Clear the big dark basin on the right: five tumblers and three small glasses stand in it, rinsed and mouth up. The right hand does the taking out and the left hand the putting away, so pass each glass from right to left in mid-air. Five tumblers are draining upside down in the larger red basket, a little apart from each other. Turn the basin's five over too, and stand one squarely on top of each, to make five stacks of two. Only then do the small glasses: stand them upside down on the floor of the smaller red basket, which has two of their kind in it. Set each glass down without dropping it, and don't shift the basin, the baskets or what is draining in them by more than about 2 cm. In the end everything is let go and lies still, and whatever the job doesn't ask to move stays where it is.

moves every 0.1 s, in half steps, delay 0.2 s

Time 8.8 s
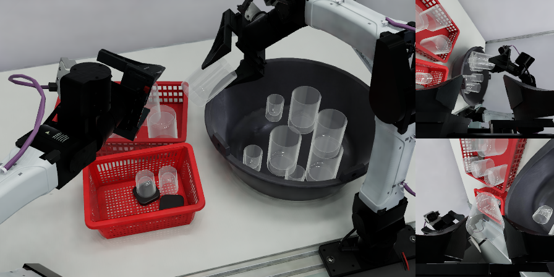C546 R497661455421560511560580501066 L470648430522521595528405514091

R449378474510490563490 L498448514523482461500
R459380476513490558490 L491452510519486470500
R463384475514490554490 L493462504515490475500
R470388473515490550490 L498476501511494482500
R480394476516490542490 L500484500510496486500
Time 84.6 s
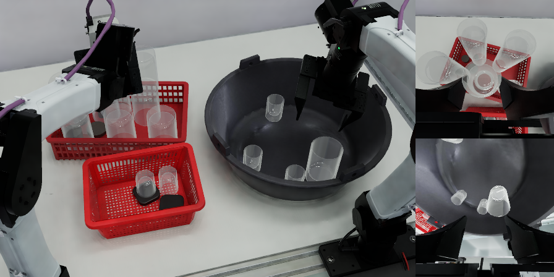C546 R552680439491596526596515477083 L443672462477549584597500526065

R540548459468504473500 L497464512519492505490
R541544457468504475500 L497464512518494503490
R541544457468504475500 L497462512518494501490
R541544455468504475500 L497462510518494501490
R541544455468504475500 L497462510518494501490
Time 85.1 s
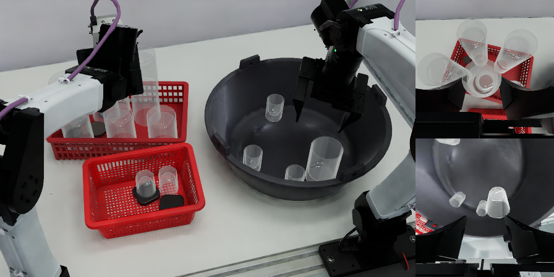C546 R552681439493596526596513476083 L443673462476548584597503526065

R539544455469504477500 L497462510518492501490
R539544455467502476500 L497462510518492501490
R539544455467502476500 L497462510518492501490
R539542455469502477500 L497462510518494501490
R539542455469502477500 L499464510518494501490
R539542455467502476500 L499466510518494501490
R539542455467502476500 L498468508516494500490
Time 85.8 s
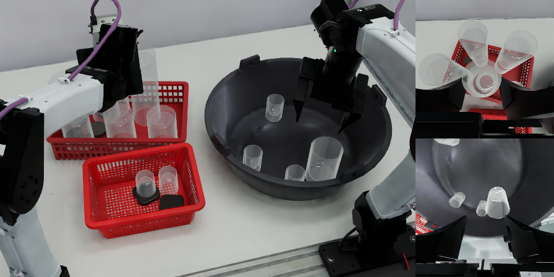C546 R552681439494596526596513475083 L443672462475547585596504526065

R539542455467502476500 L498470506515494500490
R539542455467502476500 L496474505513496499490
R539542455467502476500 L498474506513496499490
R537538454469502477500 L499474504513496499490
R532526457476502483500 L498474506513496499490
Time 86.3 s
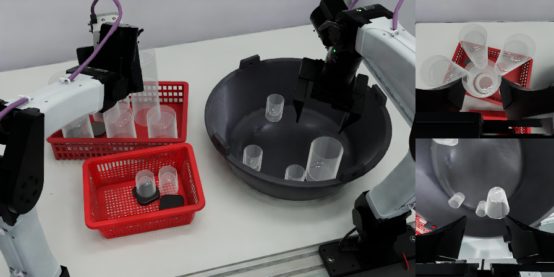C546 R553683439496597523596510475083 L443671463474546585596503527065

R524510467484500489500 L499474504513496499490
R518502474488500492500 L499474504513496499490
R515502475489500493500 L499474504513496499490
R515502475489500493500 L498474506513496499490
R515502475489500495500 L498474506513496499490
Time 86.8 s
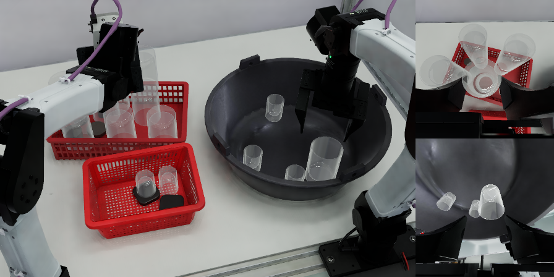C546 R555686437501599517596503474083 L443671463474546585596503527065

R515502475489500495500 L499476504513496499490
R513502475489500495500 L498478501510496501490
R513502475489500495500 L498480501510496501490
R513502475489500495500 L498480501508498500490
R513502475489500495500 L498480501508498500490
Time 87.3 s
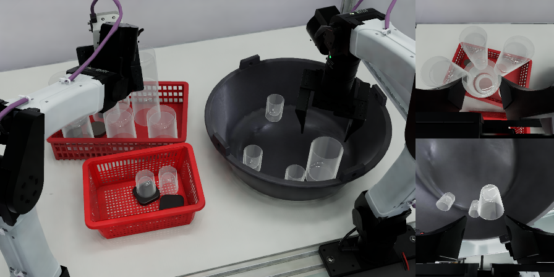C546 R555686437502599517596503474083 L443671463474544586596503528065

R513502475489500495500 L499480502508498500490
R513502475489500495500 L499480502508498500490
R513502475489500495500 L498480501509498498490
R513502475489500495500 L499480502509498498490
R512502478491500495500 L499480502509498498490
R509500484493500496500 L499480502509498498490
R506500491 L499480502509498498490
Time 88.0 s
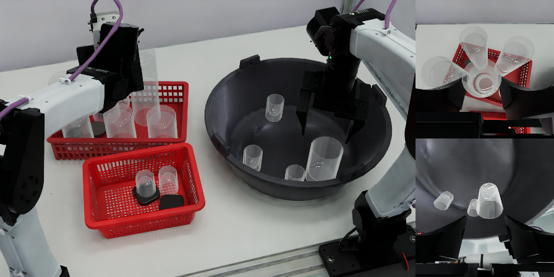C546 R556686435503599514596501473083 L443670463474544586596503528065

R504498495 L499480502509498498490
L498482501508498500490
L498484499506498500490
L499484498
L499484498
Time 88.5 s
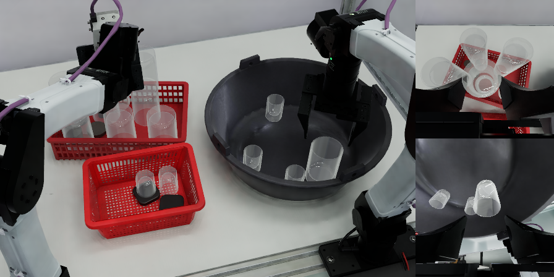C546 R556687434504599512596499473083 L443670464473543586596502528065

L499486498
R502498499 L502490494
R503498497 L505494491506498502490
R504506493 L506506485508498502490
R503514490 L507512483512500503490
R502532492 L503514488512500501490
R500540500 L499508498512498501490
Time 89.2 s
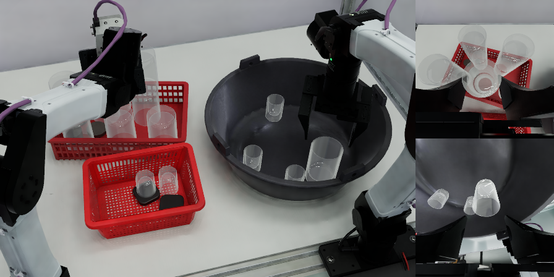C546 R557688432505599510596498473083 L445674462473542587596504528065

R497536510509500505500 L497496503513498499490
R496532515511500505500 L498498501508498500490
R492524521511498505500 L499498502
R493522519511498505500 L500500500
R493520517509500505500
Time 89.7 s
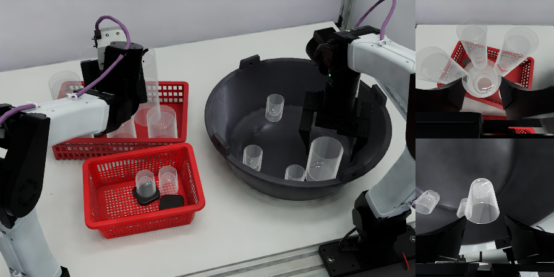C546 R558695430506600508596497474083 L444676461472537588596502529065

R494520515509500505500 L500502500
R494514515507500504500 L498502499
R494514515507500504500 L498502499
R494514515507500504500 L498502499
R495516511506500502500 L499502498
